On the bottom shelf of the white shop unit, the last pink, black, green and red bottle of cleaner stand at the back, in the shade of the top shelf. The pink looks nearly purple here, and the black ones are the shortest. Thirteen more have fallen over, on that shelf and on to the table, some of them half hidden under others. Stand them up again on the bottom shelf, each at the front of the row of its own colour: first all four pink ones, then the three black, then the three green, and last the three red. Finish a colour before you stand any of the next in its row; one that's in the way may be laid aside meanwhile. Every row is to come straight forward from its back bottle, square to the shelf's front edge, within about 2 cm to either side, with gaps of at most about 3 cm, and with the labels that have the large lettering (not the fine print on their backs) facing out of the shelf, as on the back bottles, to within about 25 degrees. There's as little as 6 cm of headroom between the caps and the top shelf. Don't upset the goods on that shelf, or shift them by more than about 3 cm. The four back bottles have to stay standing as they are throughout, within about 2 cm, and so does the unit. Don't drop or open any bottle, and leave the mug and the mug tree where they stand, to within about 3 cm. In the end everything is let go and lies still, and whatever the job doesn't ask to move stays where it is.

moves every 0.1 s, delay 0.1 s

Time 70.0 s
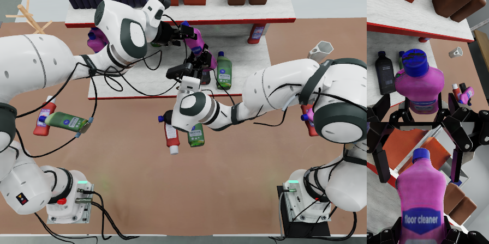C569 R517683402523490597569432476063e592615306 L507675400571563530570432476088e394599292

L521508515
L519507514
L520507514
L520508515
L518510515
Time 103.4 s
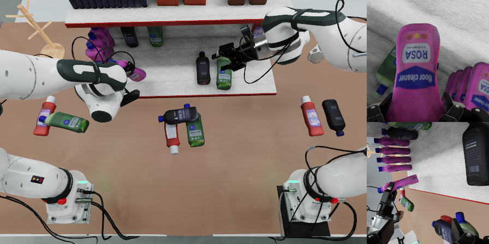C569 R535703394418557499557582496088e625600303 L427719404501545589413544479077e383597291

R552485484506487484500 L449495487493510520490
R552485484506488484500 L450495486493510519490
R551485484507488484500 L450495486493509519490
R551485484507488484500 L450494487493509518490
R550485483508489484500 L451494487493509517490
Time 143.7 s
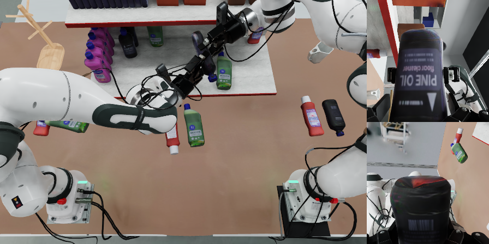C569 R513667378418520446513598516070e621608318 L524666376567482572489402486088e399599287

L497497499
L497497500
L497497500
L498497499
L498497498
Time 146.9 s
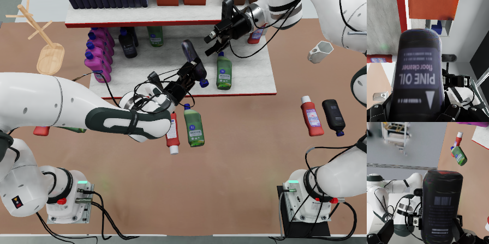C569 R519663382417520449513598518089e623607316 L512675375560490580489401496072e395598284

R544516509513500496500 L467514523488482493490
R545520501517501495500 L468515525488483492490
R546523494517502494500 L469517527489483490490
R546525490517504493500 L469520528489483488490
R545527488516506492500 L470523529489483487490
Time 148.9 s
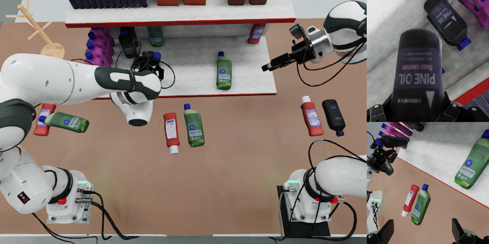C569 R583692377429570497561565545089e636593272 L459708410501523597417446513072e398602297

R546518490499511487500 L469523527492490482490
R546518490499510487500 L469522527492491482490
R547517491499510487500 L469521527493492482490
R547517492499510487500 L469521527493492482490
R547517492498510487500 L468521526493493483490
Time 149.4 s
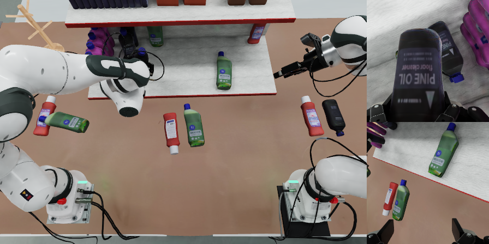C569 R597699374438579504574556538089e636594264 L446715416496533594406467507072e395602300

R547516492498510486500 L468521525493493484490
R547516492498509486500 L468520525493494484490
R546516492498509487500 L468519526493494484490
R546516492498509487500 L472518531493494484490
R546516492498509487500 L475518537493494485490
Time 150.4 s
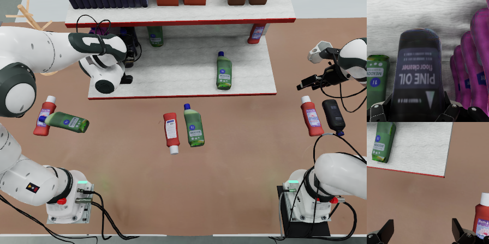C569 R630712368465593509592533520089e634595258 L423726434496549587400500495072e390606311

R546516493498506488500 L511506511
R546516493497505488500 L510502509
R546517494497505488500 L509500508
R546518495497505489500 L508500508
R546519496497505490500 L506501505
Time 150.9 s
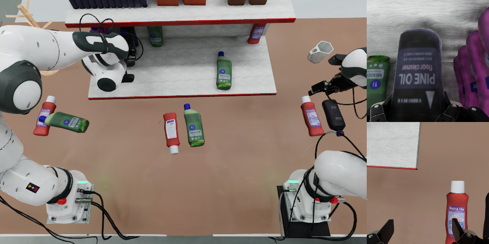C569 R647718364478597509597521513089e632595259 L425727436497549587400500496072e391609314

R547521497496504490500 L504503503
R548523498496504491500 L502503501
R548524499496504492500
R549525499496503493500 L498500500
R549525498496503493500 L497498500
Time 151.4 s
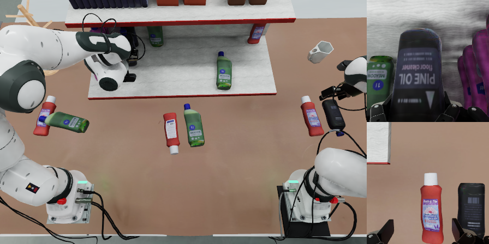C569 R662723361489599509599511508089e632594263 L427729437498549587400501497072e392610315

R550525498496502494500 L498497499
R550525499496501494500 L499498499
R550524500496501495500 L500498499
R538519503497500497500 L500498498
R536519504497499498500 L500498499
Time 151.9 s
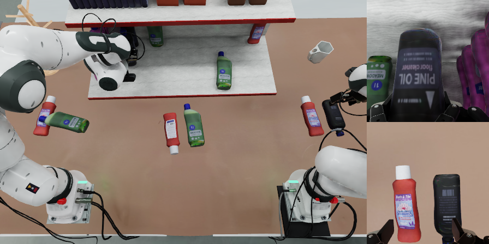C569 R678731358496600507600504503089e636593271 L426729438497549587400500497072e392610316

R534519505497498498500 L500498499
R534519504497498497500 L499498499
R528516505498498498500 L499498499
R521518505498498498500 L499498499
R516518506498498499500 L499498499
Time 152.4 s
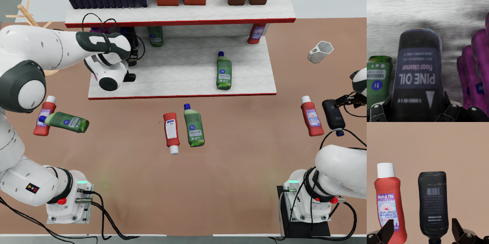C569 R686736357498600506600502503089e640593278 L426729437497549587400500497072e392610316

R513519506498498499500 L499498499
R512518506498498499500 L499498499
R511518507 L499498499
R511517507 L499498499
R511517507 L499499499
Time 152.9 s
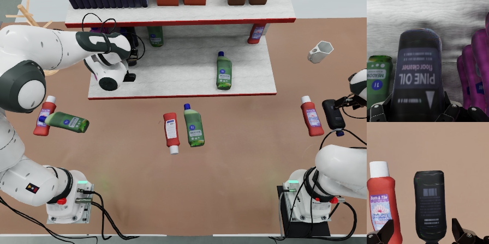C569 R686739357498600506600501503089e642594281 L426728438497549587400500497072e392610315

R510516507 L499499498
R509513507 L499500498
R509510507 L499501498
R508508508 L499501498
R508507508 L499501498
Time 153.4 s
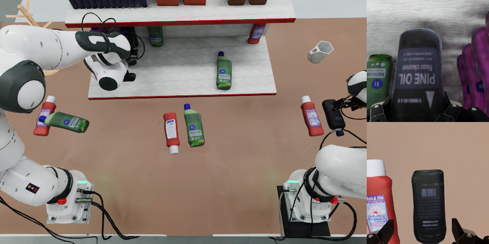C569 R687742357499600505600501503089e643594285 L426728438497548587400501497072e392610315

R508506508 L499501498
R507507506
R505506505
R503504502
hold
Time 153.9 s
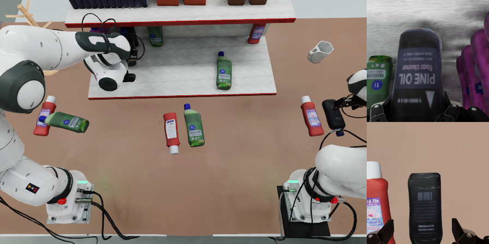C569 R689744359499600504600501504089e645595287 L426728437497549587400500497072e392609315

hold
R498497499
R498497499
R498497499
R498497499
R498497499
R498497499
R498497499
R498497499
R498502499 L500502507
R497508499 L501504513
R496517500 L501507517
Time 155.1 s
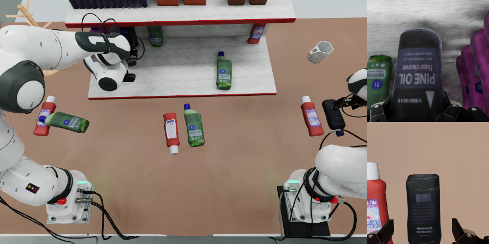C569 R690744360499600505600501504089e646595289 L426728437497549587400500497072e392610315

R494526500 L501510520
R494533501 L502513522499500501490
R496538502 L503517522
R497539503 L504520520
R498537504 L504521518
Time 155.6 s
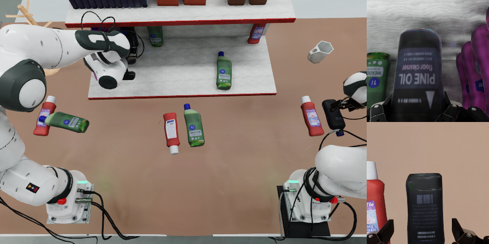C569 R689750359499600506600501504089e647596292 L425728440497548588400501496072e392610316

R499529505 L504519516
R499525507 L503517514
R500522508 L503515513
R500520508 L503514512
R500520507 L503513512
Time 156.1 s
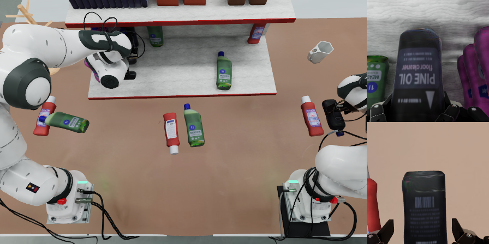C569 R688757359499600506600501504089e650599299 L425731442496548587400500496072e393612319

R500521507 L504513512
R500518506 L504513512
R501518506 L503513509
R502517506 L501512506
R502515506 L501512505
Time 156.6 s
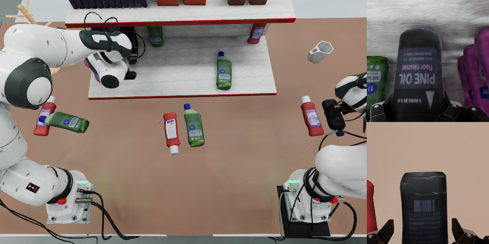C569 R688759359499600506600501504089e651600302 L425731442496548587400500496072e393613319

R502514505 L501512505
R501513505 L501512505
R501512505 L501512505
R501512505 L501512505
R501512505 L502511506
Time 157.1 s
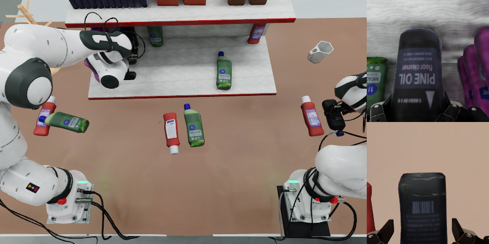C569 R688760359499600505600501504089e652601304 L425732442496549587400499496072e393613320

R501511504 L503508506
R502509502 L503504506
R502506501 L503503503
R502501500 L503503501
R501498499 L502503500
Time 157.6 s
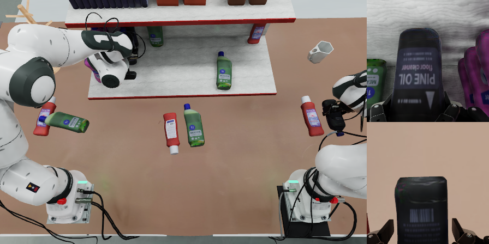C569 R689763361499600504600501504089e654603307 L425734444496549587400499496072e394615321

R499496499 L502503499
R498496499 L502503499
R498496499 L502503499
R498496499 L502503499
R499496499 L501503499
R499496499 L501503499
R499496499 L501502499
R499496499 L501502499
R498497498 L501502499
R498498497 L501502499
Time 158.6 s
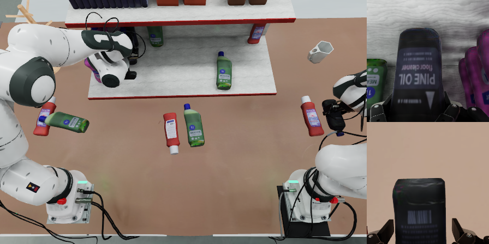C569 R689763361499600505600501504089e654603307 L425734444497549587400500496072e394615321

R498499497 L501502499
R498500497 L501502499
R498500498 L501502499
L501502499
L501502499
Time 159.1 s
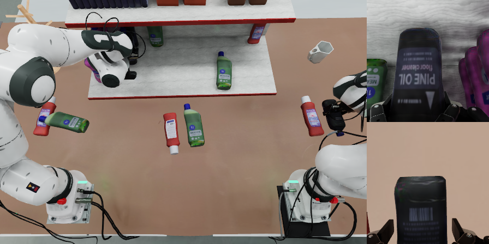C569 R689763360499600505600501504089e654602306 L425734444497549587400500496072e394615321

L501502499
L501502499
L501502499500500500517
L501502499500500500517
L501502499500500500517
R500501501 L500501499500500500511
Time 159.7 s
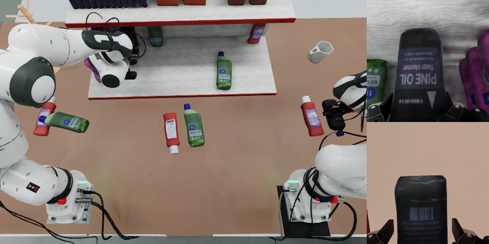C569 R689763360499600505600501504089e654602306 L426734444497549587400500497083e394615322

L493497498499500500500
L490494494
R500501501500500500460 L490493490498500500500
R500502501500500500460 L489493486497500500500
R500502501500500500460 L491487478
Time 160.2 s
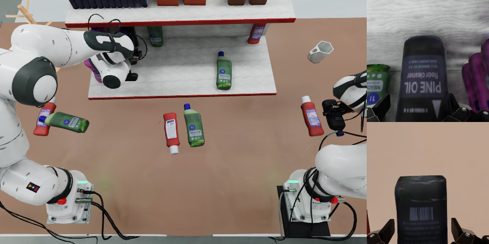C569 R689763360499600505600501504079e654602306 L427737443498551586400500498088e394616322

R500502501500500500460 L493480471
R500496500500500500460 L498474463502499505500
R500489500500500500460 L503469455506498509500
R500476500 L514470452509498516500
R500462501 L522472452512498520500
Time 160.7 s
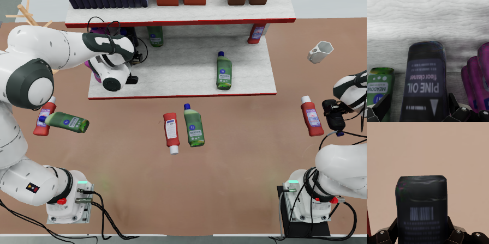C569 R688762360498600504600502504071e653602305 L429735436497551586400497498088e395613319

R491455502 L525476453512500523500
R481452503502500500490 L522480456511501524500
R468457501 L516481458509501524500
R461463499502500501490 L511482461508501524500
R457469498502500502490 L509482463507502523500
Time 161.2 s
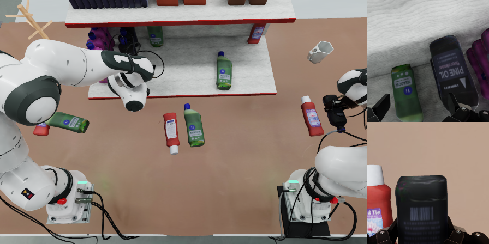C569 R681751362495600505600505505071e647597295 L447731421490537592404472501088e403611311

R457472498502501503490 L509482463507503523500
R457473500503501504490 L509483462506504522500
R456473502504502504490 L510483461506505522500
R456474504504502505490 L510483461506506521500
R455474505505502505490 L509482461506507521500
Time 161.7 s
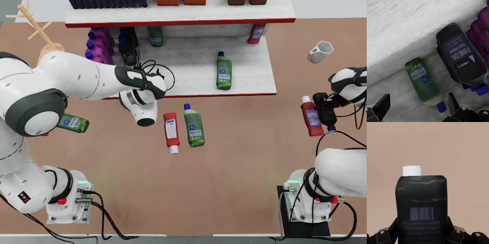C569 R664745361488599506599511507071e640594284 L459729410493528596413451508088e409611306

R455475505505502506490 L508481461506507520500
R455475505505502507490 L507479461506508520500
R455475505505502508490 L507477460506509519500
R455476506505501508490 L507475460506510518500
R455476506505500509490 L506473460507511517500
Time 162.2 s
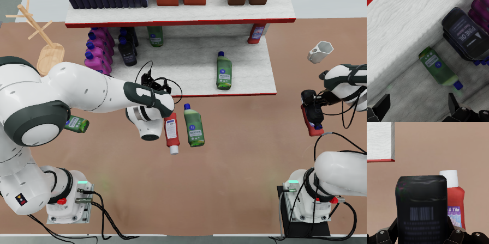C569 R648740362479598508598520506071e637593277 L469728398500524597424437516088e412611302

R455477507506500509490 L507471460507512516500
R455478507506499510490 L507470460508513515500
R456478507506499510490 L507469460508513514500
R456479507506499511490 L506469461508514513500
R456479508506499511490 L506469461509514513500
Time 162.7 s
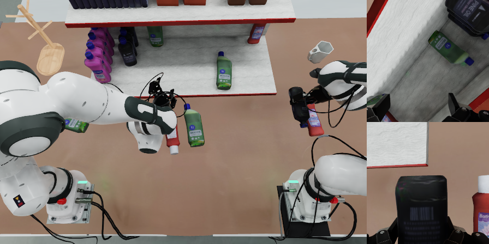C569 R630736363467594512594532508071e636593272 L480725385514520597437426525088e412608297

R456479508506498512490 L505469461509514512500
R456479508505498512490 L505469461509513511500
R456479509505498513490 L506469461509513511500
R456479511505499513490 L506468462509513510500
R456479513505498514490 L506468462510513509500
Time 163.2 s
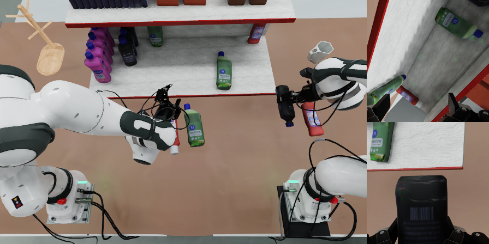C569 R612732363453587514588546512070e637593270 L491721371531517593450419532088e410606292

R456479515505498514490 L506469463510513508500
R455480516504498514490e497500510 L506469463509512507500
R456482517503498514490e495500515 L506469464509512507500
R456486517502497513490 L510469469509511507500
R455489518501496513490 L513470473509511506500
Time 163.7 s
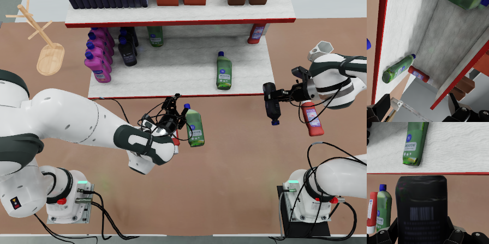C569 R593726363436575515577562517070e637593272 L502715356547514587461414535088e408603287

R454493519500496512490 L512476493508508505500
R453495519499496512490 L511483512506505505500
R452497520498495512490 L504487518505501504500
R452497519497495512490 L497491518504499504500
R452497520496495511490 L493495513503499504500
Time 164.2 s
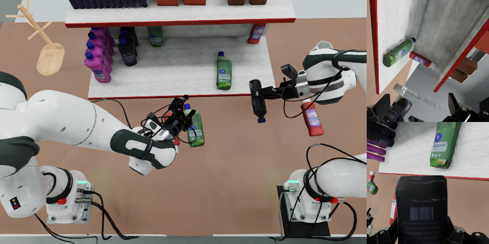C569 R575723365424564510564573521070e635594279 L509710355554510583465413533088e407603286

R452498520496495511490 L491498509503499505500
R451498520495495511490 L491499507503499505500
R451498519495495511490 L490498508503499504500
R451499518493495510490 L491498506502499503500
R451500518492495510490 L493498504
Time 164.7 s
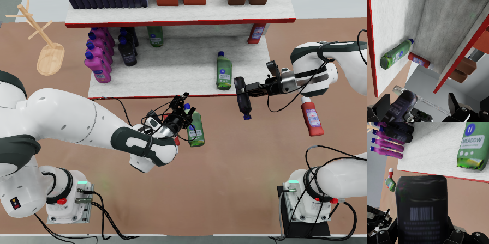C569 R559721367416554502553582522070e631595290 L509710356554510584467411532088e407603287

R450500518490495509490 L495498500
R450500518489495509490 L496497498
R450500518486495508490 L497497497
R449499518485495507490 L497497497
R449499518483496506490 L498496498
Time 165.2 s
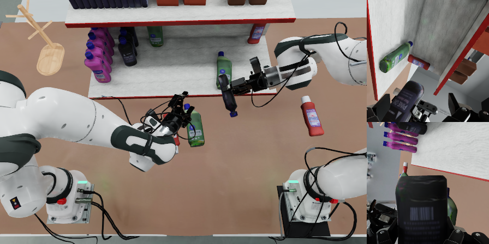C569 R540719369410542489540590517070e625600303 L508710358553510584468411531088e407603287

R449500517481496505490 L498496498
R450500516479496504490 L498495498
R451500515478495503490 L499496498
R454501514477496502490 L499497498
R460502513478496500490 L500498499
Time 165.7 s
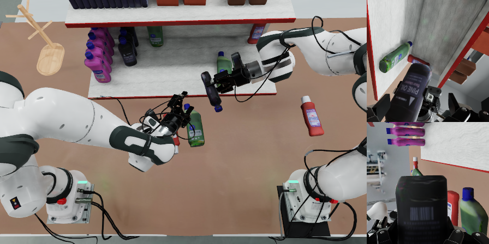C569 R522716371408532477533594498070e619606314 L507709357553510584468410531088e406602287

R468503511480496499490
R480505509486496498490
R485504508487497498490 L501501499
R488504507488497498490 L501501499
R489503506488497498490
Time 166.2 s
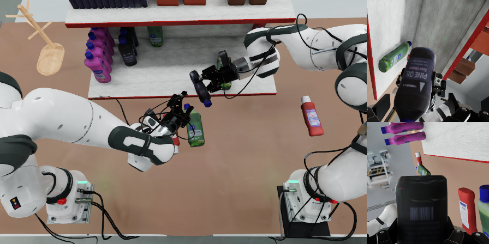C569 R512715373408527471532593484070e615612320 L507709357553510584468410531088e406602286

R489503506489497497490
R490504505490497497490
R490505505490497497490
R491505505490497497490
R491505505490497497490
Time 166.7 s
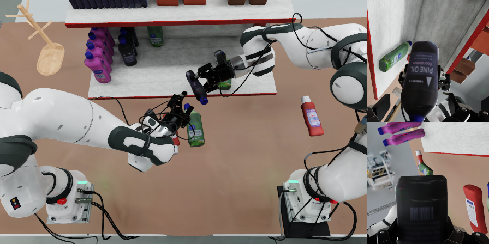C569 R508714373408525469533592477070e614613322 L507709357553510584468410531088e406602286

R494506505492498497490
R497506505494498498490
R500507504495498498490
R501506504496498498490
R501506505496498498490
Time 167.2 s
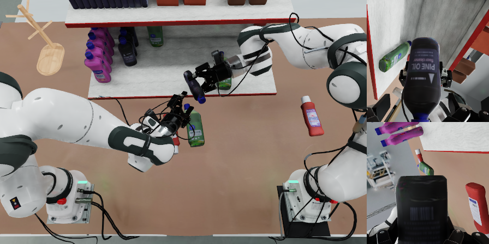C569 R506714374409524467533590473070e613615323 L507709357553510584468410531088e406602286

R501505505496498498490
R501505505497498498490
R502504504498499499490
R502502503
R503501502
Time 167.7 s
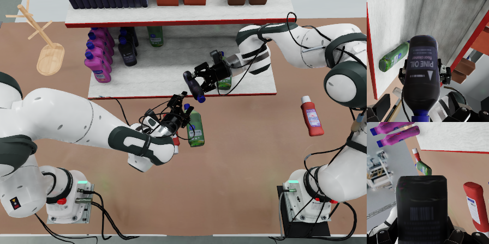C569 R506716374410525465535589471070e613616325 L507709357553510584468411531088e406602286

R503499500
R502498499
R500498498
R500498498
R500498498
R500498498
R500498498
R500498498
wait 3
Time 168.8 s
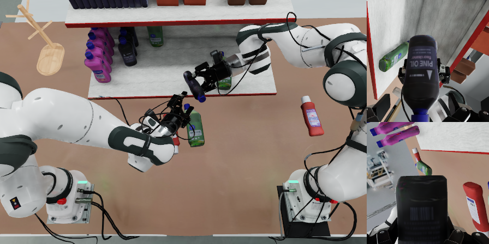C569 R506716375410524465535589471070e613617325 L507709357553510584468411531088e406602286

hold
hold
hold
R502501499
R502502499
R502502499
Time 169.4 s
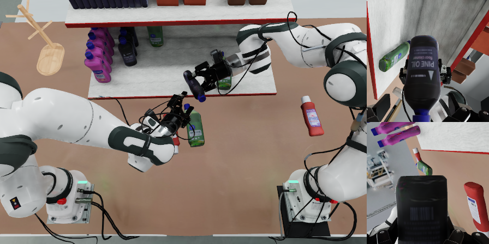C569 R506715375410524465535589471070e613616325 L507709357553510584468411531088e406602286

hold
hold
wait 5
L504504504
L507506507
L512508514
